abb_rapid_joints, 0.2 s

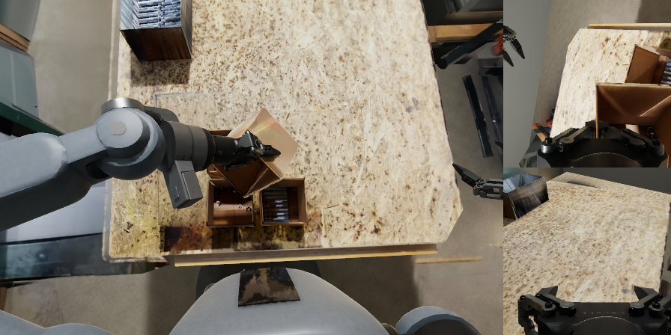R joints -129 52 110 122 50 -35 -52, 295 -458 260, 75 29 -60, 37 -93 1, 103. L joints 124 35 -95 -128 -12 -11 31, 329 -55 272, 8 -75 -66, -18 64 -75, 3. Camera 171 10 861, 22 -2 -98, -10 -100 0
T_ROB_R: MoveAbsJ [-128.8,52.0,109.6,122.1,49.6,-34.9,-51.7], vmax, fine, tool0;
T_ROB_R: g_MoveTo 103.2;
T_ROB_L: MoveAbsJ [124.1,35.2,-95.3,-127.9,-11.5,-10.8,30.9], vmax, fine, tool0;
T_ROB_L: g_MoveTo 3.0;

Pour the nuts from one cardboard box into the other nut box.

T_ROB_L: MoveAbsJ [123.6,31.2,-94.2,-134.3,1.0,-11.6,28.2], vmax, fine, tool0;
T_ROB_L: g_MoveTo 0.0;
